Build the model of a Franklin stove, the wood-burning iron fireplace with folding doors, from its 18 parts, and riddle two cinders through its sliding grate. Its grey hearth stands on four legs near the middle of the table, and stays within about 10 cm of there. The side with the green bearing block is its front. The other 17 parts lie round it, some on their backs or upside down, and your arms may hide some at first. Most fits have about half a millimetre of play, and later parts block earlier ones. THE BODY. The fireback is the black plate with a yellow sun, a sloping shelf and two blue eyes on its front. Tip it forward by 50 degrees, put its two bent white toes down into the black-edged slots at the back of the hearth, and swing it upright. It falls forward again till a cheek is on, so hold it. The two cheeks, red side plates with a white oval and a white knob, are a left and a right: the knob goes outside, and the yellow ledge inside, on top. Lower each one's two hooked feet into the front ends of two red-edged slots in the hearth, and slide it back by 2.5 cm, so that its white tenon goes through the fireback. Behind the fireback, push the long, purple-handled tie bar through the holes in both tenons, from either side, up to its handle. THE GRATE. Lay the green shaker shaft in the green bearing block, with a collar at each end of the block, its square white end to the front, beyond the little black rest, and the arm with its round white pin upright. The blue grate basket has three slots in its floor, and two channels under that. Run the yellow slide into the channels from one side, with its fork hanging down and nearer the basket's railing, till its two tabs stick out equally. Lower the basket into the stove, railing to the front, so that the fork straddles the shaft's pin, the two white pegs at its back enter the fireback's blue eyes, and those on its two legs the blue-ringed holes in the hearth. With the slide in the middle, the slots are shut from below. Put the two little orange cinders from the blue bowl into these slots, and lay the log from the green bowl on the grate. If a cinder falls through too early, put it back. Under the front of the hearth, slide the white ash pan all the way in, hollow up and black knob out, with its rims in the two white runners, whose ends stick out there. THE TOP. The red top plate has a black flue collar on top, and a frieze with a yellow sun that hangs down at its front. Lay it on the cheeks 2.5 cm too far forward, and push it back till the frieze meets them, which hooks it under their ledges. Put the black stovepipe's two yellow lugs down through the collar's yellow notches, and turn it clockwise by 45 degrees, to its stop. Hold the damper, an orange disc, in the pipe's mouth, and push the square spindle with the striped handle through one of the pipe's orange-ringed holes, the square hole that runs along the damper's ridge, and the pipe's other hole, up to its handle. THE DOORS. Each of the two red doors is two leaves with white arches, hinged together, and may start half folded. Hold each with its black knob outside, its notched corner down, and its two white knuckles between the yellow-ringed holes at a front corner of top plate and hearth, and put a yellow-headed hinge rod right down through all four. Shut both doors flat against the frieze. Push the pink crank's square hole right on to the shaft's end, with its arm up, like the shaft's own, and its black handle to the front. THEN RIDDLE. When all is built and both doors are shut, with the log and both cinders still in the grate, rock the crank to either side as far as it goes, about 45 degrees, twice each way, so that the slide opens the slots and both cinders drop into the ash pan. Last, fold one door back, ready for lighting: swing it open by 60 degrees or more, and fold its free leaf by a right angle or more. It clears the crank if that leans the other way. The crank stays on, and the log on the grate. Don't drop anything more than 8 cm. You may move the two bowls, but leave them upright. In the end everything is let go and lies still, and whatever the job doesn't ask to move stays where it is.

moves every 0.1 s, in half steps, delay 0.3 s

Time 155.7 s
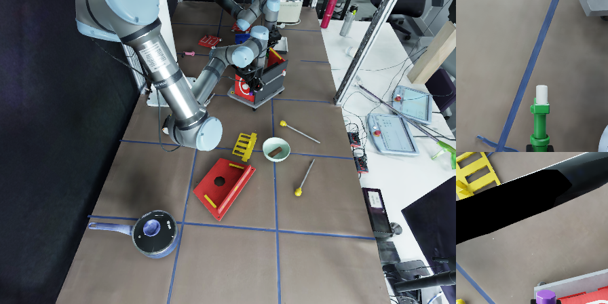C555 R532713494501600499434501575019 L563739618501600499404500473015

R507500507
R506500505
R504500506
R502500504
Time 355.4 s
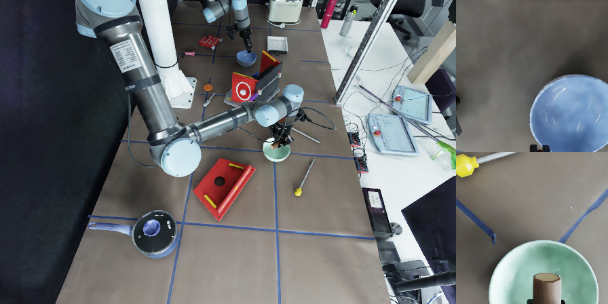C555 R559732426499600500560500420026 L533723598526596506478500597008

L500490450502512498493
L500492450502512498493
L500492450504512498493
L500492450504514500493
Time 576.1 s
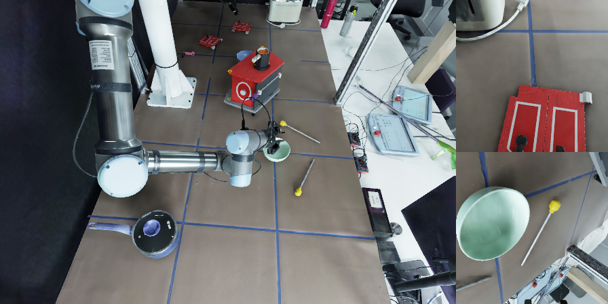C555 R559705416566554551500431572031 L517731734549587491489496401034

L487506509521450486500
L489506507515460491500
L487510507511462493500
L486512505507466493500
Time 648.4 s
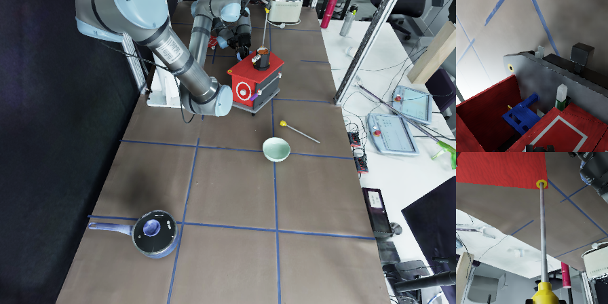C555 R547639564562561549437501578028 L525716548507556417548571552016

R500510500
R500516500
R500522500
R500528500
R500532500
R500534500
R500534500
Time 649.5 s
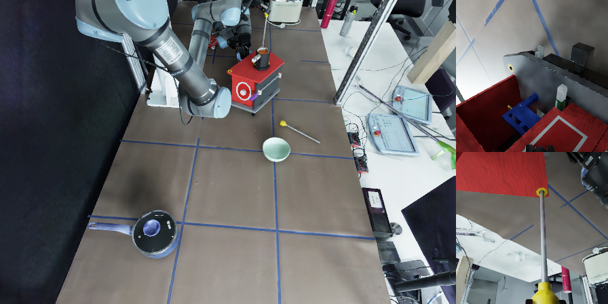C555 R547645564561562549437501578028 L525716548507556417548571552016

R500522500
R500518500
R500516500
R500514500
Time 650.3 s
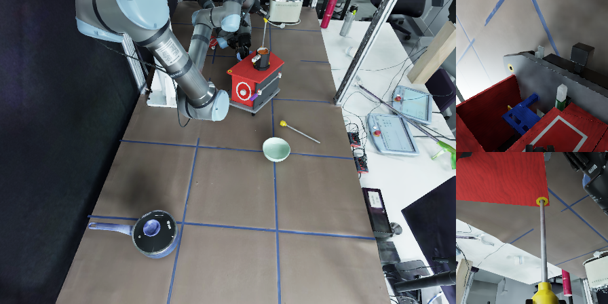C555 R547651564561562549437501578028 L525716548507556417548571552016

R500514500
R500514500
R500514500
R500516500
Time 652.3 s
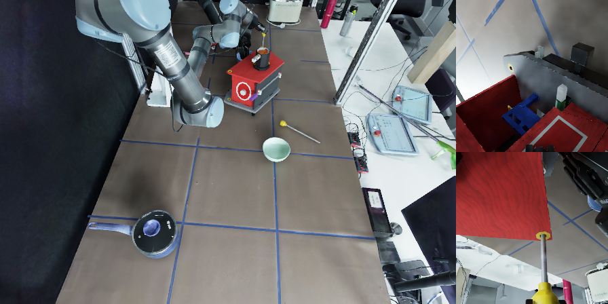C555 R547670564561562549437501578028 L525716548507556417548571552016

R500526500
R500522502
R500518502
R500516500
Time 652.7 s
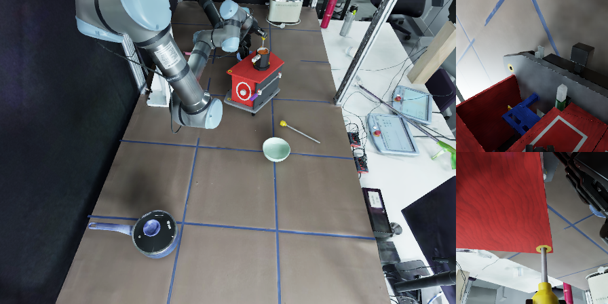C555 R547675564561562549437501578028 L525716548507556417548571552016

R500516500
R500514500
R500514500
R500514500
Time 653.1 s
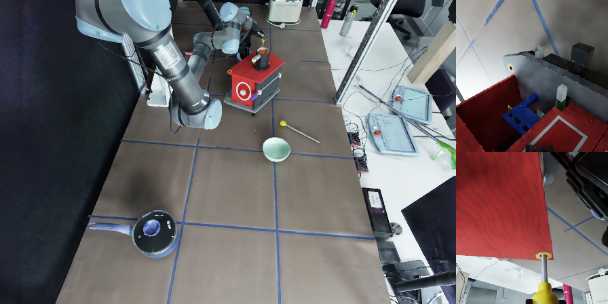C555 R547677564561562549437501578028 L525716548507556417548571552016

R500514500
R500516500
R500518500
R500520498
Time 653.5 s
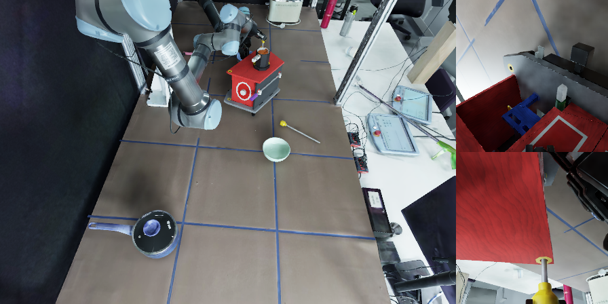C555 R547679564561562549437501578028 L525716548507556417548571552016

R500520498
R498522498
R498520498
R498518498
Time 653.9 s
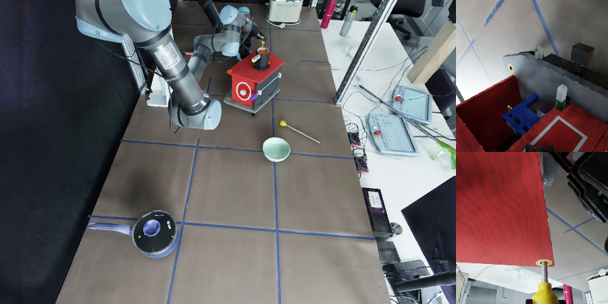C555 R548680564561562549437501578028 L525716548507556417548571552016

R498514500
R498514500
R498512500
R498512500
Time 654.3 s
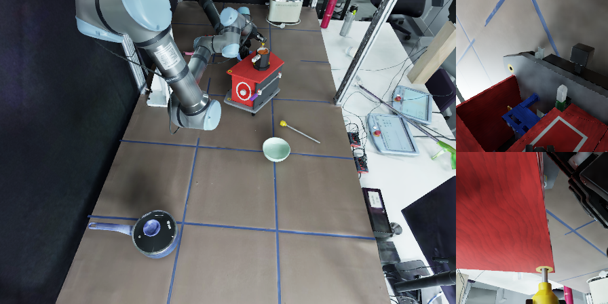C555 R548682564561562549437501578028 L525716548507556417548571552016

R500512500
R500510500
R500510498
R498510498
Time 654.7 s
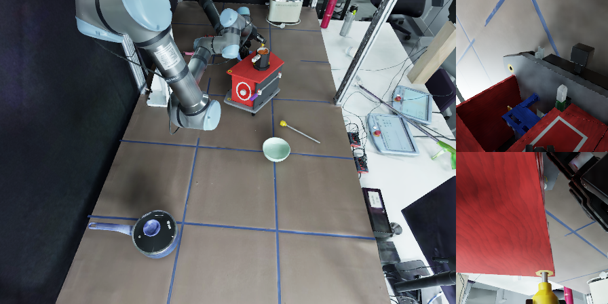C555 R548683564561562549437501578028 L525716548507556417548571552016

R498510498
R498510500
R498512500
R498512500
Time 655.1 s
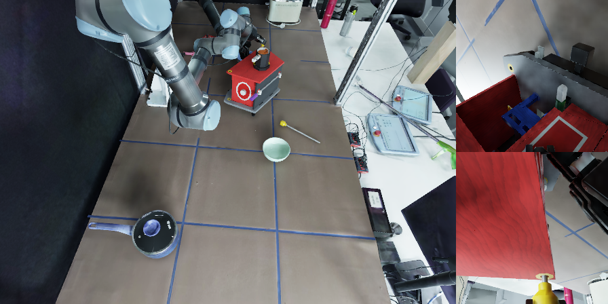C555 R548684564561562549437501578028 L525716548507556417548571552016

R498512500
R498510500
R498508500
R498506500
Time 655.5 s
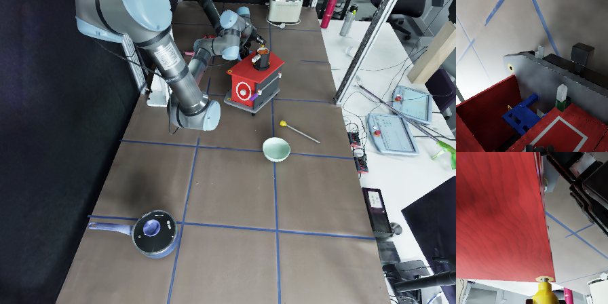C555 R548685564561562549437501578028 L525716548507556417548571552016

R498506500
R498504500
hold
hold
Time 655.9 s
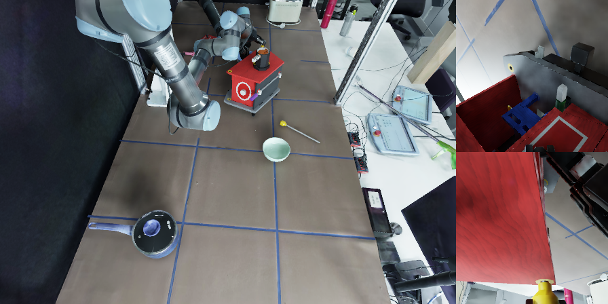C555 R548686564561562549437501578028 L525716548507556417548571552016

hold
R500502500500498500514 L502500498500498500490
R500502500500498500511 L502502496500494498490
R500502500500498500511 L505502494500492498490
R500500498500500500511 L507502491500488498490
R493492493500500500509 L505502492500490500490
R487482487 L501504494500492500490
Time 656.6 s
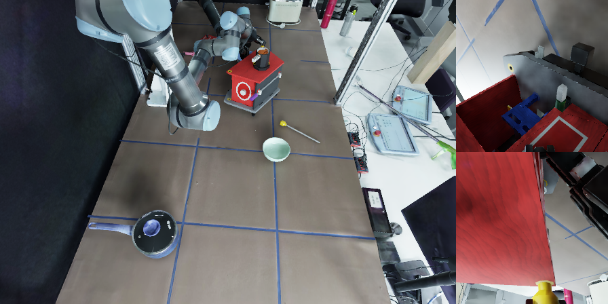C555 R547686564561562549437501577029 L526716548507556417548571552016

R480474482 L500504496
R478472482 L498506498
R476470480 L498504498
R474468478 L498504498
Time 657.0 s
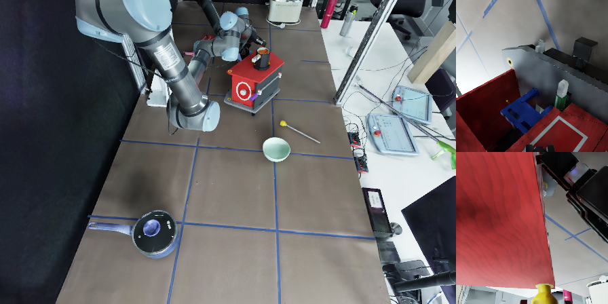C555 R547686563561562549436501577039 L527716547511555417546571554016

R474466478498500498500 L498504498
R472464476 L498504498
R482462475496496496500 L498504500
R492462473494496497500 L498504500
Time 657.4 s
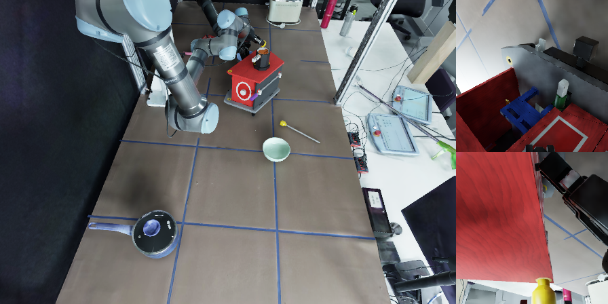C555 R544683561561562549436501577039 L527716547512555417545571554016

R500460470494494495500
R507460469492494495500
R515460467492494495500
R519460468492494495500
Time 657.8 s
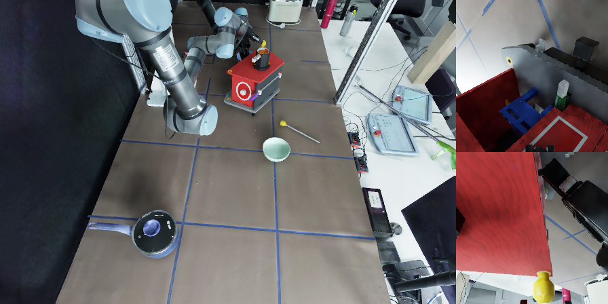C555 R541679558561563549436503577039 L527716546512555418545571554016

R523462468492494495500
R525462468492494495500
R525462468492494495500
R525462468492494495500
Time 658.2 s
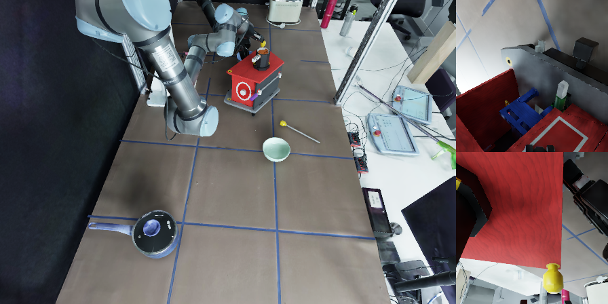C555 R542675554561563548434507575039 L527716546512555418545571554016

R525462468492494497500
R525464468492494497500
R525464468492494497500
R527464468492492497500
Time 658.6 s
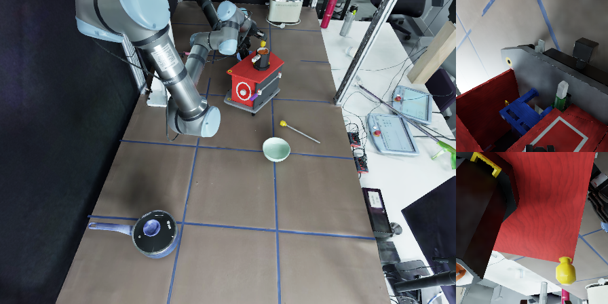C555 R545672551561564547432511573039 L526716547512555418545571554016

R527464468492492497500
R527464468492492497500
R527464468490494495500
R527464468490494495500
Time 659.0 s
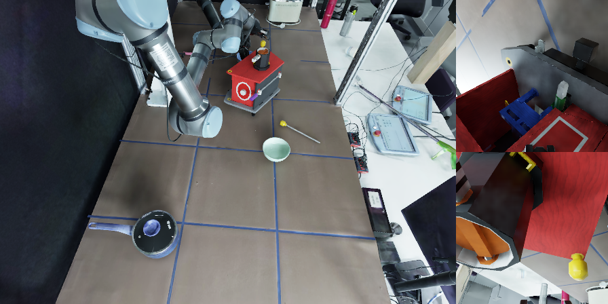C555 R548669548560565546431514571039 L526716547512555418545571554016

R527464468490494495500
R527464468492494497500
R527464468492494497500
R525464466492494497500
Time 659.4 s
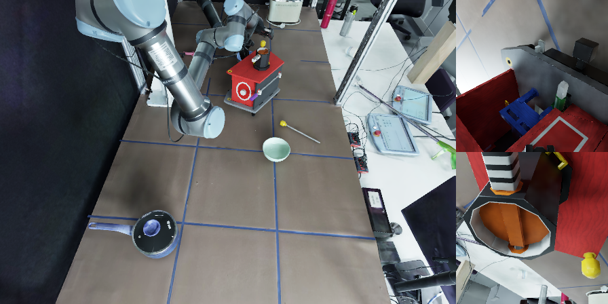C555 R551665543560566545428518567039 L526716547512555418545571554016

R525466466490494497500
R525466466490492497500
R525466464490492497500
R525466464490492497500
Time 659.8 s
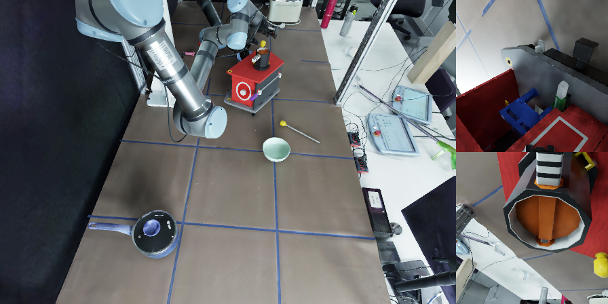C555 R554662539559567544427522565039 L526716547512555418545571554016

R525466464490492497500
R525466466490494497500
R525468464488494497500
R525470464488494497500
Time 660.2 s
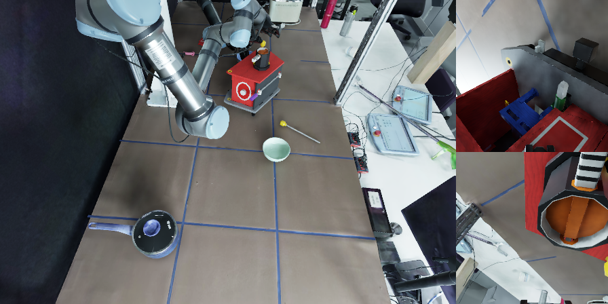C555 R557659535558569543425525561039 L526716547512555418545571554016

R523470462488492497500
R523470460488492497500
R523472460488492497500
R523472460488492497500
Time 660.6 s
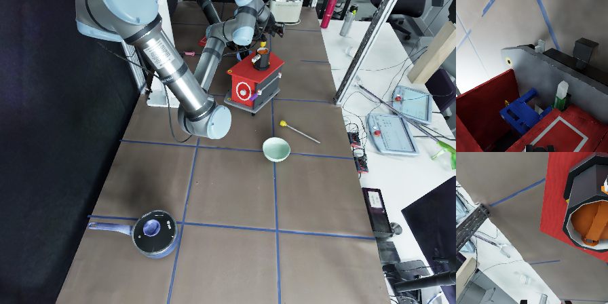C555 R560656531558570541424528558039 L526716547512555418545571554016

R523472460488492497500
R523472460488494497500
R521474458488494497500
R521476458488494497500
